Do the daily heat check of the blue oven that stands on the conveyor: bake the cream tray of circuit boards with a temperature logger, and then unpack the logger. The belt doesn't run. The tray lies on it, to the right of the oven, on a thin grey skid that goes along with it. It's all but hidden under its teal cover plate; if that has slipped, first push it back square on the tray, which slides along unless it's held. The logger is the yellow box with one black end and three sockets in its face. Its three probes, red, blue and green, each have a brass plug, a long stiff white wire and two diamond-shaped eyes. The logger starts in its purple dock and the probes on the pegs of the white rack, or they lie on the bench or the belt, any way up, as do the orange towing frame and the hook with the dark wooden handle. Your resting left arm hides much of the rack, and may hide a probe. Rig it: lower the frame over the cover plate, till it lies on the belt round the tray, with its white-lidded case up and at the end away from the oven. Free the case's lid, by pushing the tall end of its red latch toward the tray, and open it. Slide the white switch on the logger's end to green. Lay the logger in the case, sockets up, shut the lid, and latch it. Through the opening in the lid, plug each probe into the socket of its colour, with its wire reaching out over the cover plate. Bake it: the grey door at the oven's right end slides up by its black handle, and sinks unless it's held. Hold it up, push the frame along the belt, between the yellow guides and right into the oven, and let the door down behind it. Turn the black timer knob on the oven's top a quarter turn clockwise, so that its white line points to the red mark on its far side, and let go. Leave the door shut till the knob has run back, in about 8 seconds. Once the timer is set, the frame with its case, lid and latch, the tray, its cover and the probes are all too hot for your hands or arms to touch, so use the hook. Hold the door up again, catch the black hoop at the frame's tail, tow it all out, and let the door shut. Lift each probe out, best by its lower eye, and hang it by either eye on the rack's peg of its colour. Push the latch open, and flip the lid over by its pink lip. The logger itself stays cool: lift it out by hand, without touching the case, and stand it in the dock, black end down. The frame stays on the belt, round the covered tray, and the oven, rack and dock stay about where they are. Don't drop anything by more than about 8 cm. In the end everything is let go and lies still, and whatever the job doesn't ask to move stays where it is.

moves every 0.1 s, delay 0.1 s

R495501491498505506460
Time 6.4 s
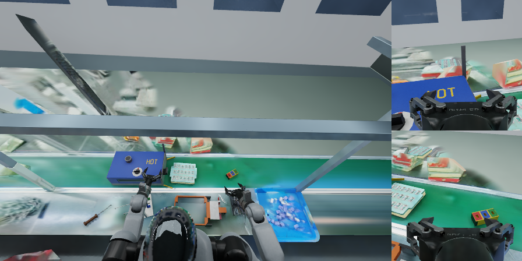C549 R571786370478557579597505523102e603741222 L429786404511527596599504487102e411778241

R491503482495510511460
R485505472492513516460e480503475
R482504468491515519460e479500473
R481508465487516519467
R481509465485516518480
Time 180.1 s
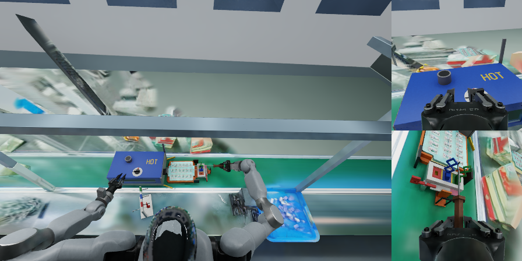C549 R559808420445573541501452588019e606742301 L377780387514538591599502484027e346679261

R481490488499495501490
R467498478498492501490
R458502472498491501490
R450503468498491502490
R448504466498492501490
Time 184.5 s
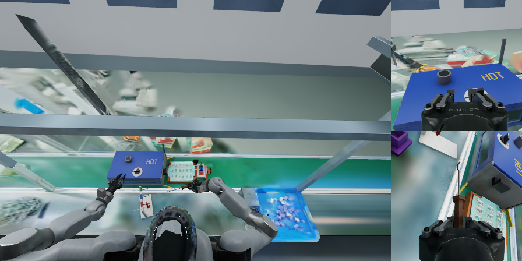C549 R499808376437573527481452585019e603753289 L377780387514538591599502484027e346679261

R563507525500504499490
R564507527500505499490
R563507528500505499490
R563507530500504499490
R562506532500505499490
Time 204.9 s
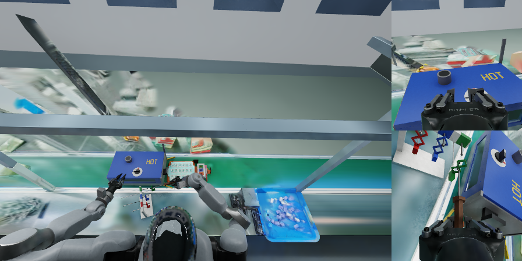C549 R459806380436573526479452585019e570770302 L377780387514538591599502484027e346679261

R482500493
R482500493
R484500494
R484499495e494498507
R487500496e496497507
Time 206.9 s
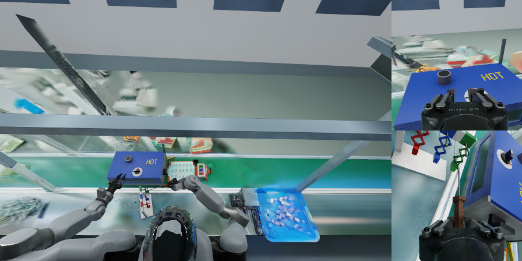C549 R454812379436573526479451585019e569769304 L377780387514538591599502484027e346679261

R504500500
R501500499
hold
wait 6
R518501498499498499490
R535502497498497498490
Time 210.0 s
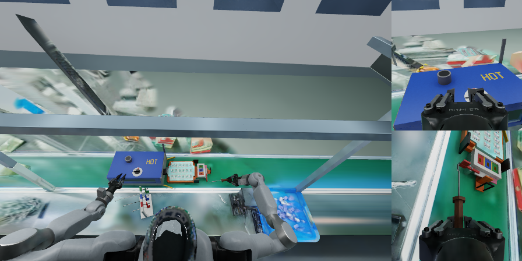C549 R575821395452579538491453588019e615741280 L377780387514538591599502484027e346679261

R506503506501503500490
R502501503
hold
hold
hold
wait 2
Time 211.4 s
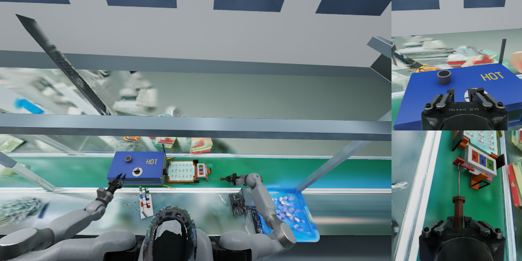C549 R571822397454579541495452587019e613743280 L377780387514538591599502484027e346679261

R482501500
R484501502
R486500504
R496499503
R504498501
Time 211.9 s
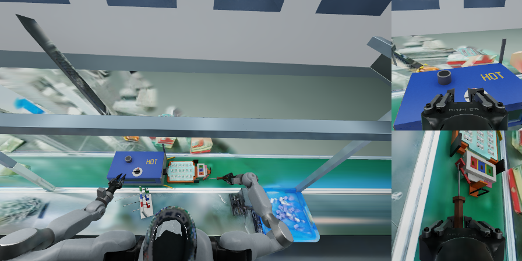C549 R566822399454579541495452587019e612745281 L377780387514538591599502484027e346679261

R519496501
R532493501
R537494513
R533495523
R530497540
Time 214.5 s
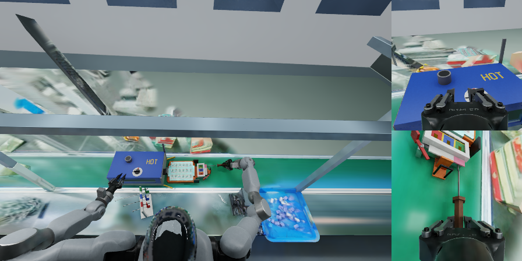C549 R569822431455579541496452588019e594747312 L377780387514538591599502484027e346679261

R479471499500499503490
R472474498500499503490
R467482498500499503490
R464489497500499503490
R468496496
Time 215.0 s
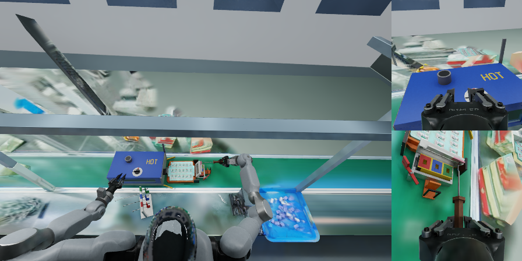C549 R557811431451577541498452587019e595747311 L377780387514538591599502484027e346679261

R473500496500499502490
R489500497
R500499498
R514495500
R523493501
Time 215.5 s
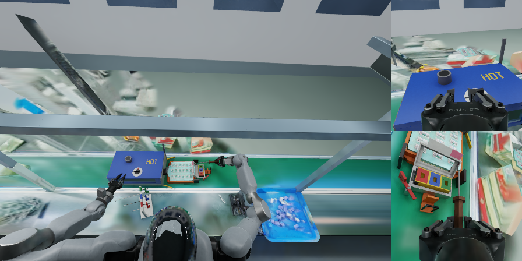C549 R550810430449576541498452587019e594748311 L377780387514538591599502484027e346679261

R524493502
R518496501
R508498500
R504499499
hold
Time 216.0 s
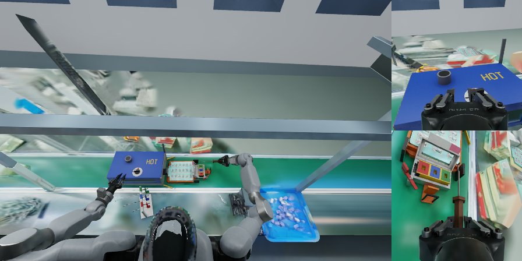C549 R557808431449576541498451587019e596747310 L377780387514538591599502484027e346679261

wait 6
R514509500500508501490
R528518499500515502490
R545529496500522502490
R551532497501526502490
R550532495500525502490
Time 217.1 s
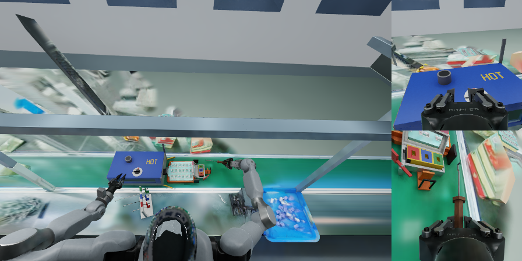C549 R574817430462574556526451583019e599750302 L377780387514538591599502484027e346679261

R544529495500523502490
R531525497500516502490
R519525497500509501490
R509521500500505500490
R502518499
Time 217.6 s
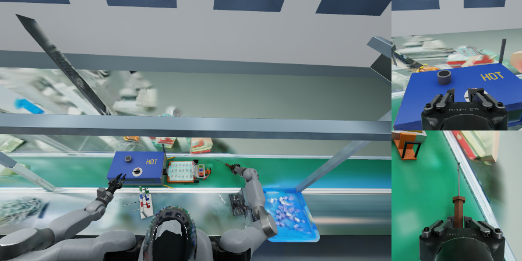C549 R588828428475573564547451574019e600755294 L377780387514538591599502484027e346679261

R499513500
R500511500
R500506500
R500502500
hold
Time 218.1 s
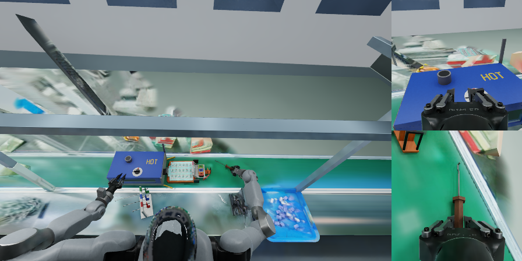C549 R588833428476573564548452574019e598756294 L377780387514538591599502484027e346679261

hold
R499500501501500500514
R499500501501500500512
R502491492500499500510
R506481483
R507480482500502501500
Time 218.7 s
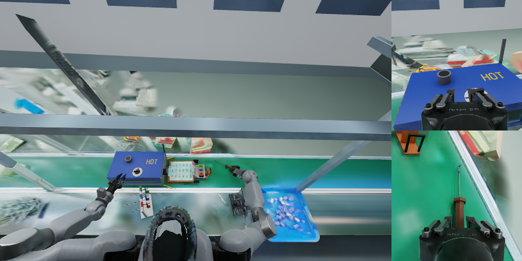C549 R589831426475573564547451573029e599756292 L377780387514538591599502484027e346679261

R502484483500503503500
R491491483499506507500
R487496484499509510500
R476500481499513515500
R471502478498517519500
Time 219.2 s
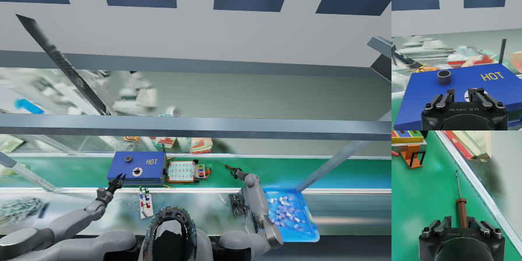C549 R586825418475570567562459567029e602757280 L377780387514538591599502484027e346679261

R465502476497519521500
R464500477496519521500
R460499478495519521500
R458498479495520521500
R451495481493519520500
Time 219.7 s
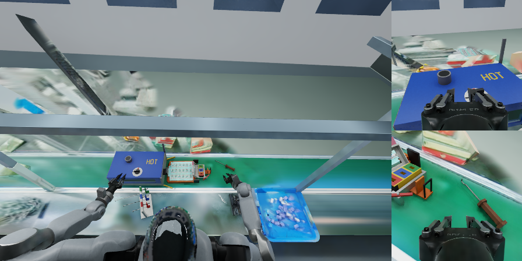C549 R569825407475565572591492540029e592768266 L377780387514538591599502484027e346679261

R447494482491519520500e490506489
R439488491489518516500e538476519
R435493490483516510500e545469545
R428491498480513500500e533466581
R424490504478509492500e511466606
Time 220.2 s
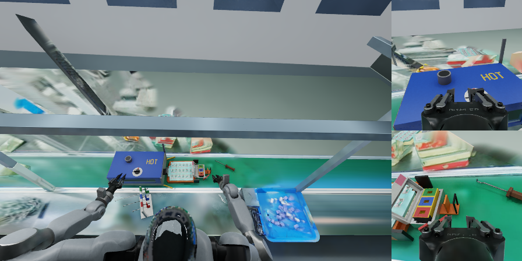C549 R542821405479570568597523506029e590767274 L377780387514538591599502484027e346679261

R436488511480504485500e494465612
R451487516484501480500e481463607
R470486518492498484500e480470575
R486490516498498491500
R500501506499500495500
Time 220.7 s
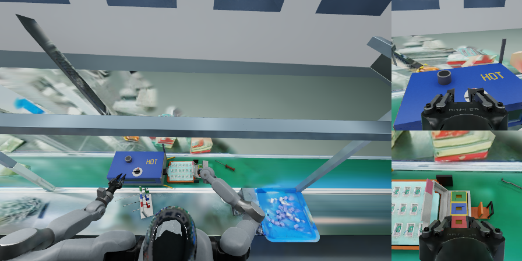C549 R522815412498586551600503499029e589755309 L377780387514538591599502484027e346679261

R497501502e499496506
Re502496503
R502500501
R502501500
R502501500
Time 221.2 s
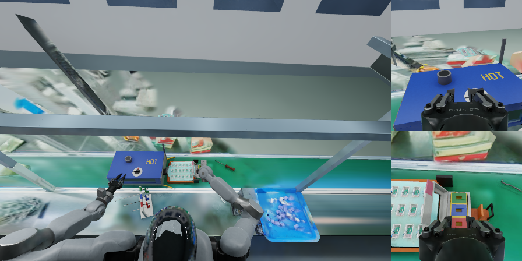C549 R521815412498586551600502500029e587754312 L377780387514538591599502484027e346679261

R502501500
hold
hold
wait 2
R500500500500500500525
R500500500500500500525
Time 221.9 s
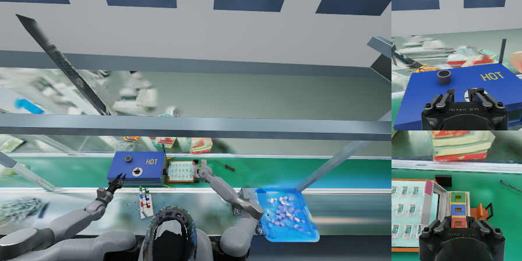C549 R521816412499586551600502499033e588753312 L377780387514538591599502484027e346679261

R500507505500500500517e505487510
R500515509e504484514
R503517511
R502517509
R498511506e500489511
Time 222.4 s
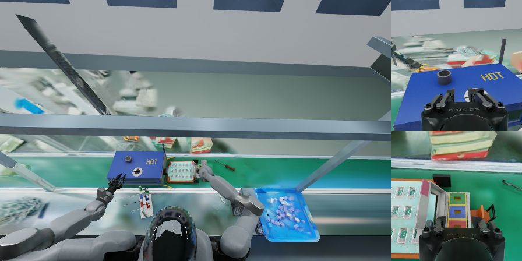C549 R522821415499586551600502499053e588750315 L377780387514538591599502484027e346679261

R498508505e502484513
R501507507
R502507504
R499506503
R497506503e500487511
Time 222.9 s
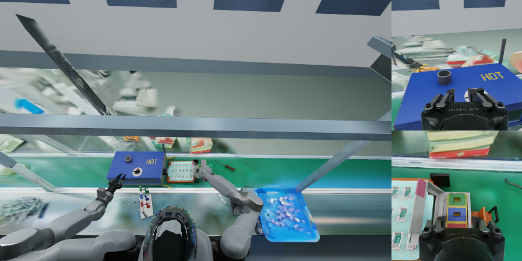C549 R522825418499586551600502499053e588746319 L377780387514538591599502484027e346679261

R497507503e501484513
R502503504
R501504504
R499505504
R498504503e499491508
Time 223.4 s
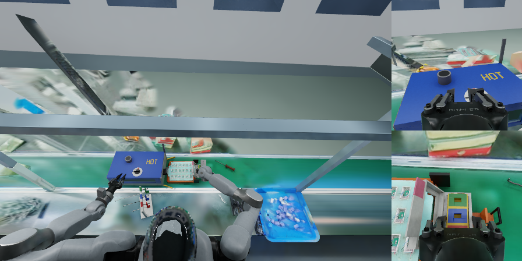C549 R522828419499586551600502499053e588742322 L377780387514538591599502484027e346679261

R498502501e500490507
hold
hold
hold
hold
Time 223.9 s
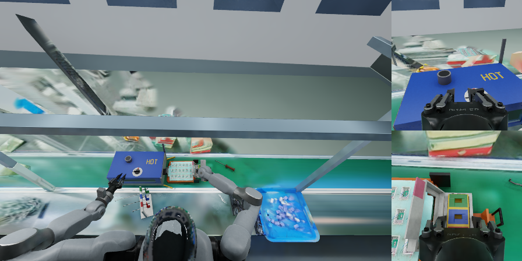C549 R521829420499586551600502499053e588740324 L377780387514538591599502484027e346679261

R499500500500500501460
R499500500500500501460
R500500500500500500460
R500500500500500500460
R500500500500500500460
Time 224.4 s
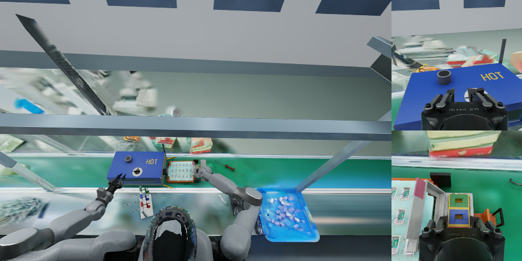C549 R521829420498586551600502499046e588740324 L377780387514538591599502484027e346678261

hold
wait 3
R500495500 L513491493502506505528
R500489500 L525482487504512510528
R500485501 L537476480506517514519
R498483502e504486506 L545473476507520516505
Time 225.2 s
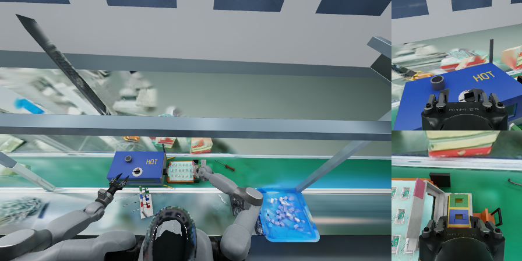C549 R522827419499586551600502499046e589739324 L384775383522535591595513472053e347674259

R498480501e505483507 L548473475506522516500
R499476502 L548474475505522517500
R505473499502498500490 L548477476504523517500
R510472496503497500490 L548480477503523516500
R522471490506494501490 L547484478503524516500
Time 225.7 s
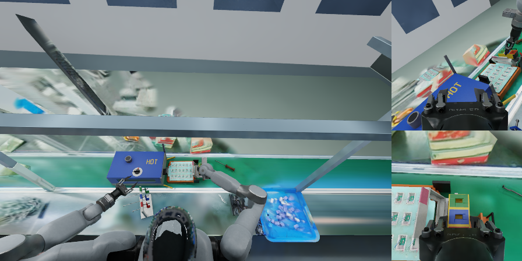C549 R524816418498585552600502501046e597731321 L410761368549538579563546438055e352661253

R529469485509491501490e545474471 L547486477503524516500
R530468468510485504490e557466452 L546490478502525515500
R523465455511479508490 L547493478502526514500e501500497
R510473445509476510490 L544497480502525514500
R497481442506475511490 L545500480501526513500
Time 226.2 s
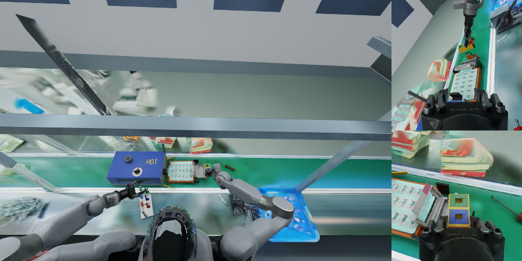C549 R535802405476574563596508528046e616719302 L431758357566550556520560422055e354659251

R487487441504474512490 L545505480500527511500
R487488445505475513490 L543509481500527511500
R487489446504475513490 L541514483501527510500
R487491446503475512490 L540516485501528508500
R488491451504475512490 L539522486500528507500
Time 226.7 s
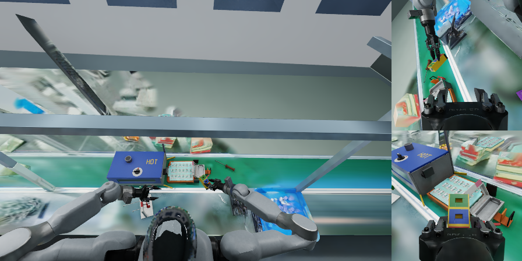C549 R526793373429555544563523574046e626709280 L455765343573566515462558428055e348685266

R488492452504475512490 L538524489501527506500
R488493453504476512490e499510498 L536527491501526503500
R487493454504476512490e497515503 L534530492501526502500
R485492455504475513490 L527530493501521501500
R484491456505475513490 L522525494501517501500
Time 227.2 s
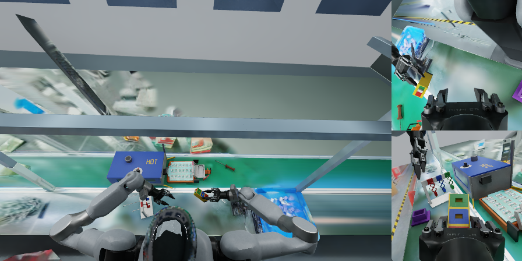C549 R518788347406534507516525596046e625713280 L473780335568572483429556456055e354730287

R478496458504475514490 L512518496500511501500
R472500457502475514490 L509511498500507500500e505499516
R461511467498481513490 L502506500500503501500e497489510
R452519478496487512490e469550531 L499503500
R456522489494494508490e471545522
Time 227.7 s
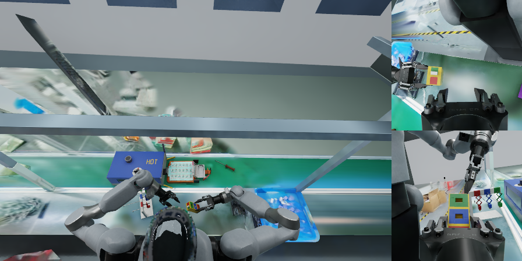C549 R504789331404513474477520595046e619725292 L478785334564572475424555466055e359735296

R463520500494500504490
R477514505496502502490 Le495488503
R484507502497501502490 Le494486503
R493504501 L498501500
R497501501
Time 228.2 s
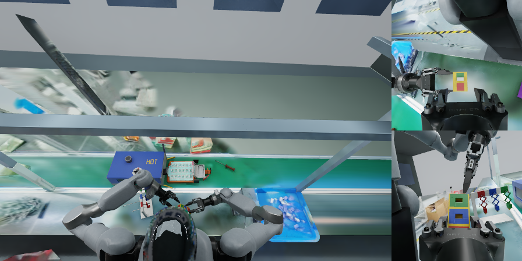C549 R490797330404505472474526593046e609739299 L477785334564573475424555465055e358732297

R499499500
R498498499
R498498499
R498498499
R498498499
R498498499
R499499500
hold
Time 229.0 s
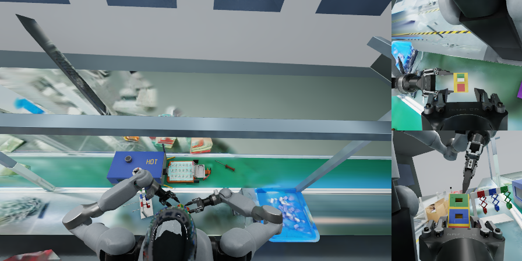C549 R490797330404504472474526593046e609739299 L477786334564573475424555465055e358732297

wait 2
L507508497
L514516495
L517518491
L516517493
L512513495
L509509496e502501503
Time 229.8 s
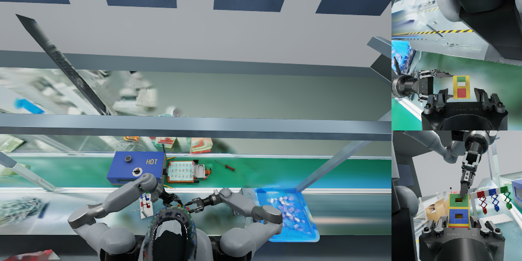C549 R490797331404504472474526593046e609739299 L484793331564573475424555465055e361737298

L504504499e499497502
hold
hold
hold
hold
L500501501500499500460
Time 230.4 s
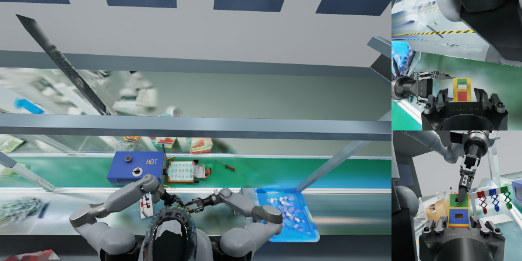C549 R490797331404504472474526593046e609739299 L485794331564572475424555465055e361737299

L500501500500499500460
L500500499500500500460
L501499500500500500467
L501499500500500500467
L501499499500500500467
